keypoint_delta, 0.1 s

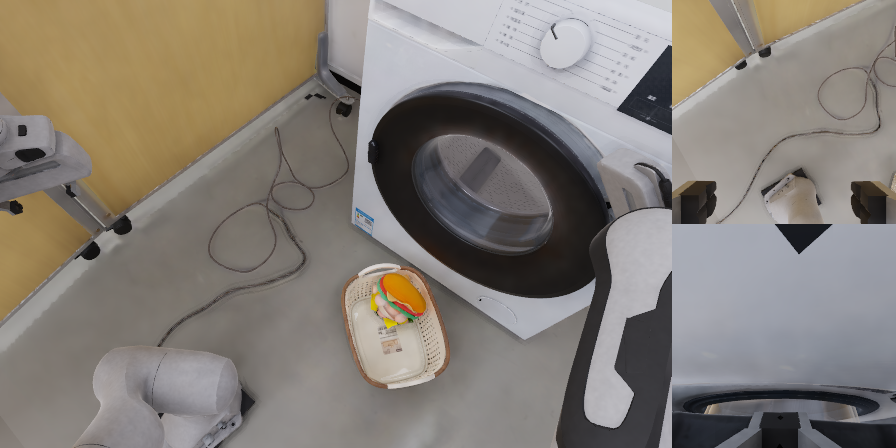R 398 488 316, -10 57 81, 55 71 -44, 0. L -488 553 362, 0 100 1, 93 -1 38, 78. Camera 1121, 0 87 49, 100 0 0

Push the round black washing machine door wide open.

R495501497501500500501500500 L500500500500500500500500500
